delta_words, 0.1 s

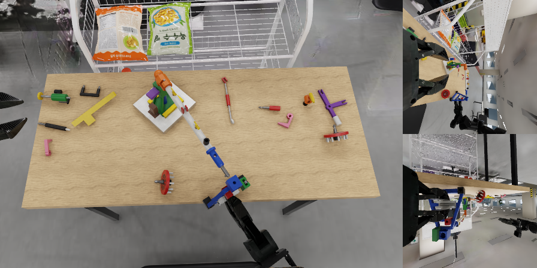R 69 782 148, -54 -5 84, 4 -100 -4, 22. L -401 604 305, 90 21 37, 38 1 -93, 44. Camera 846, 0 92 38, 100 0 0

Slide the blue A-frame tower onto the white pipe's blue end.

R left 2 up 1 away 5 tipaway 0 close 22 L right 0 tipaway 0 open 1
